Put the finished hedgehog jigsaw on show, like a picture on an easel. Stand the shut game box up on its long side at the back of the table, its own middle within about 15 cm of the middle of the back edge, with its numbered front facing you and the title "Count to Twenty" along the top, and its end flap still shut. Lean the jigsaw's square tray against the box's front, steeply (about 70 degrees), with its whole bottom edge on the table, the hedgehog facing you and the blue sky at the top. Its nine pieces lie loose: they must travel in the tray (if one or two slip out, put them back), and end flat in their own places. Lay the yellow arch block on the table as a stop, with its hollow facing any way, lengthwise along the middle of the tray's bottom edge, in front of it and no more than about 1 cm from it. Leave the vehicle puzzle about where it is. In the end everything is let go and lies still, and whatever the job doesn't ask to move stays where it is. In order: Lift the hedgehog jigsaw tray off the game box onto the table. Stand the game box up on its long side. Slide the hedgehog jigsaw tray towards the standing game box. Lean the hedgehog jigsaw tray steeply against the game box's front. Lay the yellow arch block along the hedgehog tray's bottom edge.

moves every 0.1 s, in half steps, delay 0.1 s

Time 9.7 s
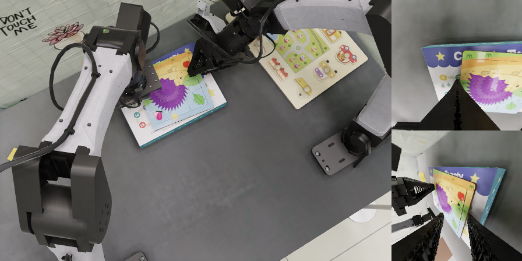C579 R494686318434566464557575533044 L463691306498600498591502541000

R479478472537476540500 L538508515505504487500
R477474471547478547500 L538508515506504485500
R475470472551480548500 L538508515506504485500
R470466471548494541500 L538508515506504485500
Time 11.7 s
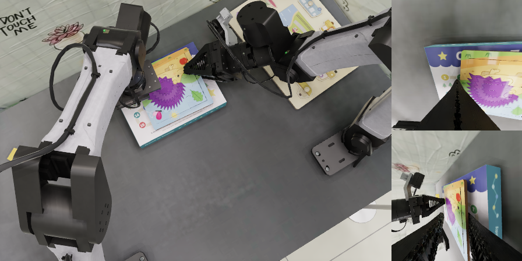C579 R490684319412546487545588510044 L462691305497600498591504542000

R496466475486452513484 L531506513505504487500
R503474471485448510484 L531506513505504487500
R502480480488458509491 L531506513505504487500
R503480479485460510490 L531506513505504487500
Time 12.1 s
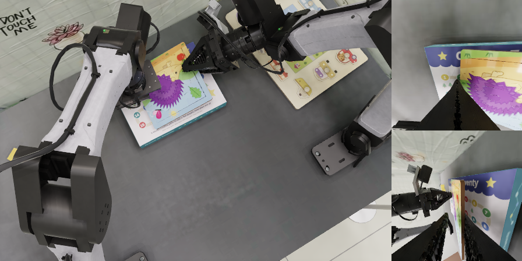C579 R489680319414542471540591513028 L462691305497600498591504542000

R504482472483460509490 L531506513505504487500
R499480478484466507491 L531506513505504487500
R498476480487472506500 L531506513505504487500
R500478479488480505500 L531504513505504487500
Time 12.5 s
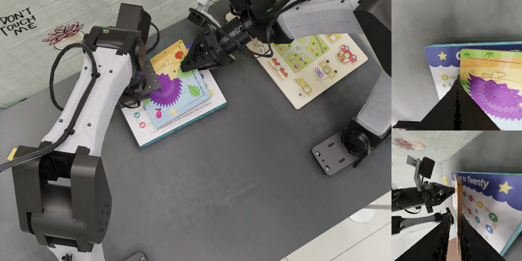C579 R488679317419539457536592515016 L462691305497600498591504542000

R503484483489484503500 L531506513505504487500
R504488486491488504500 L531506513505504487500
R503488488491490504500 L531506513505504487500
R502486489493492505500 L531504513505504487500
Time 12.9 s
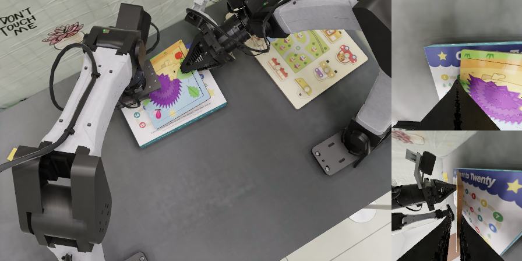C579 R488678316421539453536592515015 L462691305497600498591504542000

R501486491493492505500 L531506513505504487500
R500486493493492505500 L531506513505504487500
R500484493493492505500 L530506512505504487500
R498484492494494506500 L530504512505504487500
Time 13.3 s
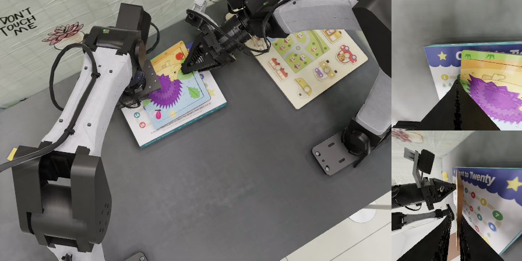C579 R489679316421539452537592514015 L462691305497600498591504542000

R500484493494494506500 L531506513505504487500
R500484493494494506500 L530506512505504487500
R500484493494494506500 L531504513505504487500
R498484492494494506500 L530506512505504487500
R500484493494494506500 L530506512505504487500
R500484493494494506500 L530506512505504487500
R500484493494494506500 L530506512505504487500
R500484493494494506500 L530506512505504487500
R500484493494494506500 L531504513505504487500
R499486495494494506500 L530504512505504487500
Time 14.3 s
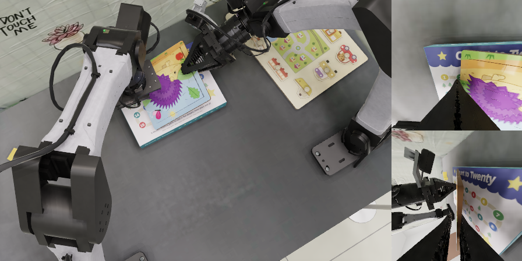C579 R489678315421538451536592514015 L462691305497600498591504542000

R498488496495496504500 L530506512505504487500
R498492499 L530506512505504487500
L530506512505504487500
L530506512504504489500
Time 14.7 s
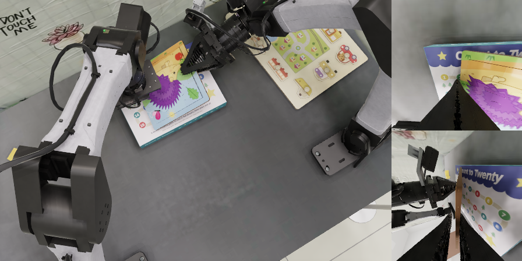C579 R488677315422536450534593513015 L462691305497600498591504542000

L530506512504504489500
R500500500502500492495 L503504499499502497500
R499500502507500483495 L475502483493498508500
R501502503508500482500 L470502480492498509500
R503508502509502484500 L468498484496498507500
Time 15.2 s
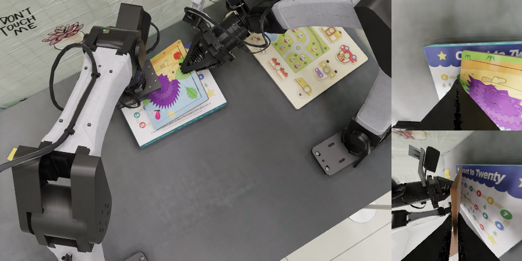C579 R488675316423538449537592514011 L462691305497600498591504542000

R508514498507502488500 L472492481497500505500
R506514497506502490495 L467484481
R504510498507502492495 L464474479496500502500
R503506499506500494493 L462472478496502502500
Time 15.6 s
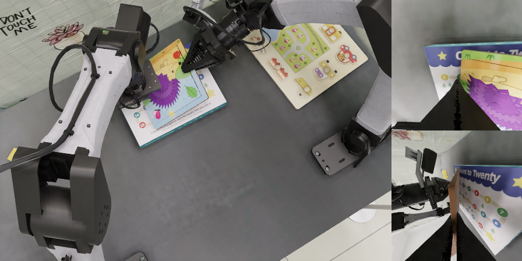C579 R489676316424541449540591514006 L462691305498600498591503542000

R501502498506498497495 L464470479498504503500
R499496497506494497500 L463464476502510504500
R499490497505492499500 L465458477505516503500
R501486491505488499500 L464450479510522499500
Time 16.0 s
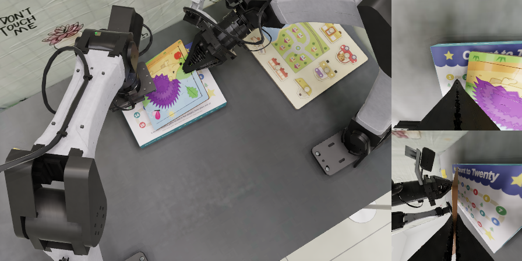C579 R489676316425542449540590515005 L460691303499600497591503541000

R504490484502484497496 L463444488516528496500
R510492471499478497496 L465440493523534492500
R513490461498474496496 L467438502529538489500
R517492445495472497496 L471444506532542488500
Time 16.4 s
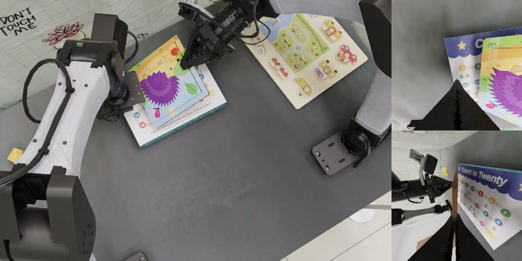C579 R488673316429544445538590522005 L455687298502600500595498530000

R517490434494470499496 L474448508535544488500
R521494424492468498496 L478454510535546488500
R520494421492468498496 L481458512536548486500
R521496420492470498496 L482460515537548487500
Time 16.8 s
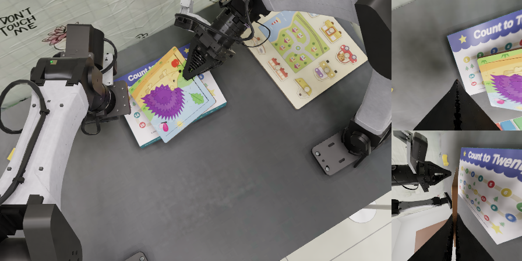C579 R490672308438544435535590527005 L452684296511599507599489512000

R523496416492470498496 L484462516537548487500
R524498414491470499496 L487462515539548488500
R524500414491470499496 L489462519540548486500
R526502414492472498496 L490464517540548486500
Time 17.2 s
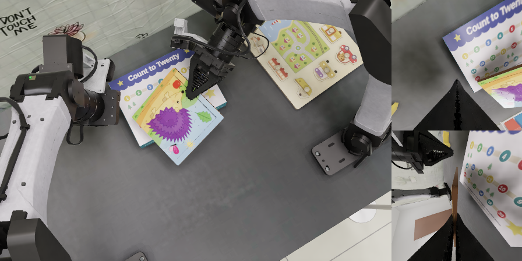C579 R492671297448543426530590531005 L450684294521597514598480492000

R527506412492472498496 L490464517540548486500
R531510410491472495496 L491466516540546486500
R536514410490472494496 L492466514542546487500
R537516411489474491496 L493464512543548485500
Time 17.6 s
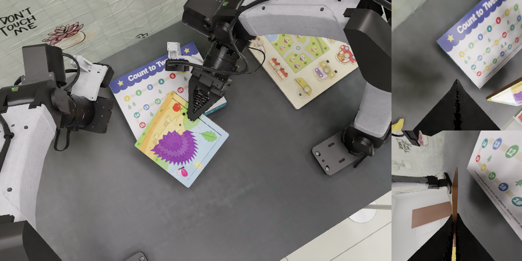C579 R493672285458542420523591536005 L449684294533593518592473472000

R538518414489474491496 L493464512543548485500
R538520418489474491496 L493464512543548485500
R537522420489474491496 L494468510542548487500
R536526426490474490496 L496474507540548486500
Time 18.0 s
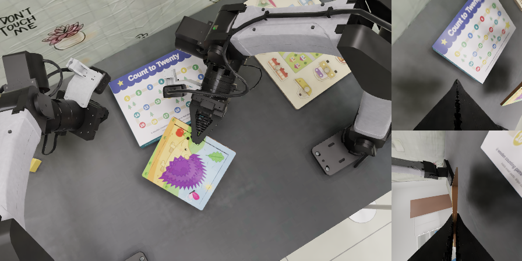C579 R495673276467541415517591538005 L448683294543588522584471454000

R538528430490474490496 L496480502537548487500
R537528436490474490496 L496486500534546485500
R535528444492474491496 L494486499532546484500
R530524452492476491496 L495480497530542485500
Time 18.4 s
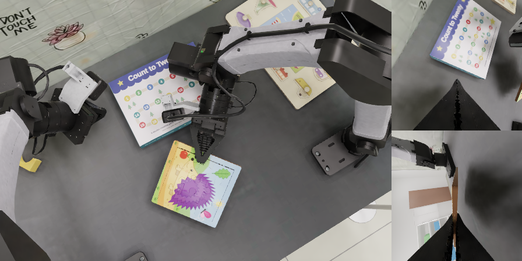C579 R498678267480540411513591538005 L447683294553581525571474434000

R524520463492476493496 L495472497530540485500
R520516473494480494496 L498468496526536487500
R522514478495482493496 L497470494523532488500
R525512480496484491496 L498472492519526488500
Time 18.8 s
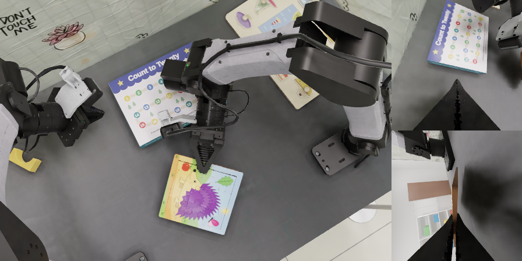C579 R499682263489538408508592538005 L446682294562575523555479419000

R524512482496484491496 L498474492516522488500
R523514483497488489496 L499476495510514490500
R524516486498492487496 L499476497508510493500
R526514487498494487496 L499476497506506494500
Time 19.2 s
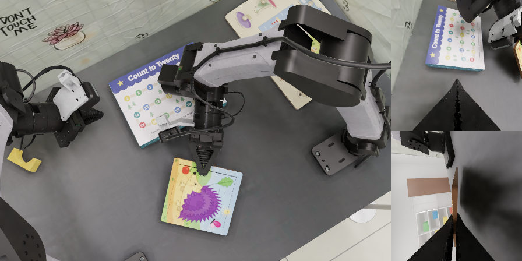C579 R499684262493537408505593537005 L446682293566572521548481415000

R523516488498494487496 L498478499506504494500
R523520488499494486496 L497478498506502494500
R523518488499496486496 L497478498504502493500
R522512490498496487496 L496480500503502495500
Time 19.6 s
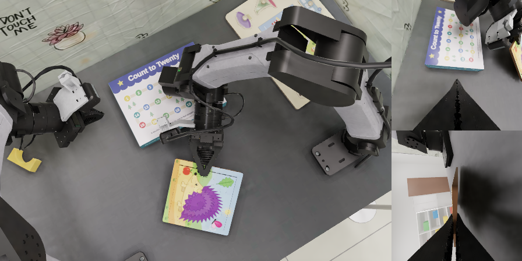C579 R500686262493537407505593537005 L446682293566572521547482414000

R520508489500496488496 L497480498503502495500
R520508489500496488496 L496480500503500495500
R520508489500496488496 L496480500503500495500
R520508489500496488496 L496480500503500495500
R520508489500496488496 L496480500503500495500
R519508490500496488496 L496480500503500495500
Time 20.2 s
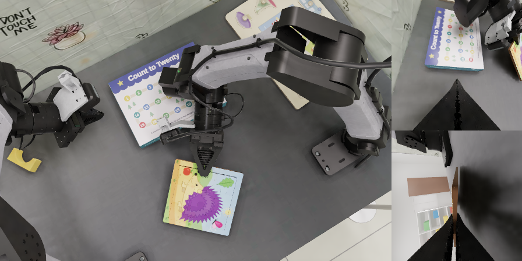C579 R500686261494537407505593537005 L446682293566572521547481414000

R520506493500496488496 L496480500503500495500
R518506497499498490496 L498482499
R518504497501498491496 L501486498
R515502497500498493496 L501492498
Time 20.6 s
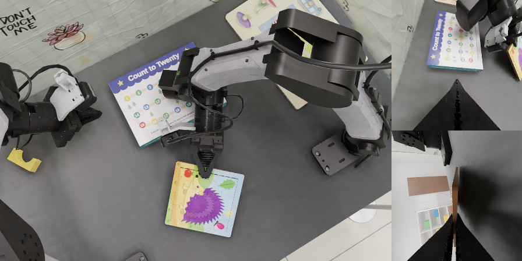C579 R500687261495537407506593537005 L446680293567571522547481414000

R515502497500498493496 L501492498
R515502497500498493496 L500494500
R515502497501498491496 L500494500
R515502497501498491496 L500494500
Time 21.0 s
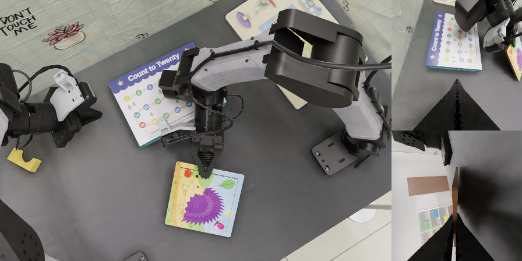C579 R500687261495537407506593537005 L446680293568570521547481414000

R515502497500498493496 L500494500
R513502498500500493496 L500494500
R513502498500500493496 L500494500
R511502497500500493496 L499494502
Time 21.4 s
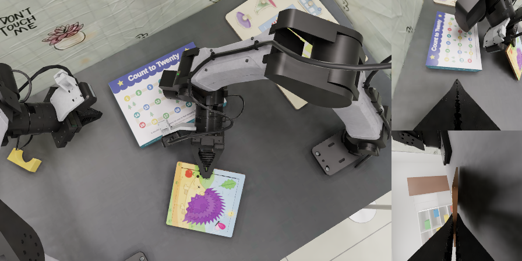C579 R501687261496537407507593537005 L446680293568570521547481414000

R510502499 L499494502
R510502499 L499494502
R510502499 L499496502
R510502499
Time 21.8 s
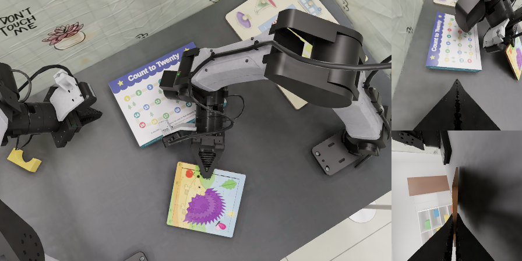C579 R501687260496537407507593536005 L446680293568570521547481414000

R510502499
R508502498
R505500499
hold
hold
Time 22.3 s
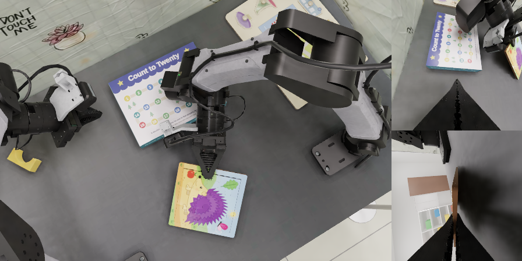C579 R502687260496537407508593536005 L446679293568570521547481414000

hold
R507500500502500504514
R509500501503498511512
R507502500506498513519
R495498501512498516510
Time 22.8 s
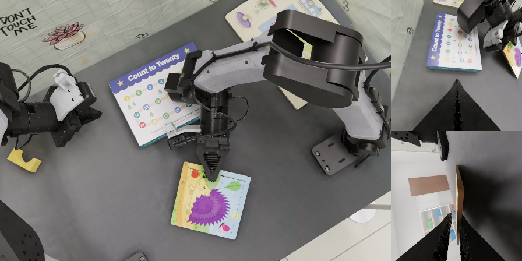C579 R505688260498536407512593535020 L446679293568570521547481414000

R487502502522498517515
R482504503531498518510
R481506505541498517514
R477512508548500516509
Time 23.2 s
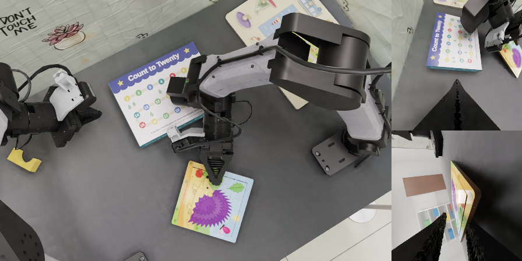C579 R506690259500543410511590542037 L446679293568570521547481414000

R477520517552502514505
R475524523554502515500
R474520533554502515500
R473514540551502515500
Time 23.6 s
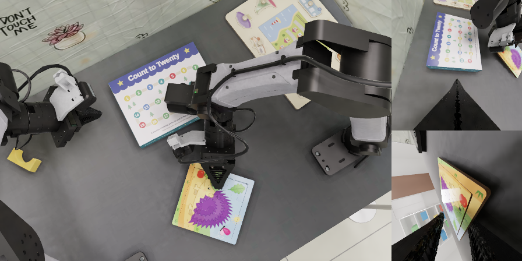C579 R508694259502561421511579561043 L446679293568570521547481414000

R472504549546502517500
R477504556539502516500
R479502561530502515500
R483502566524502514500
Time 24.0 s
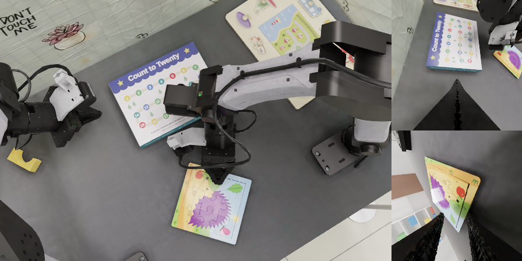C579 R508695262503572431509568572043 L446679293568570521547481414000

R484494567520502514500
R485490570519500515500
R483466562517498514500
R483444555516498516500
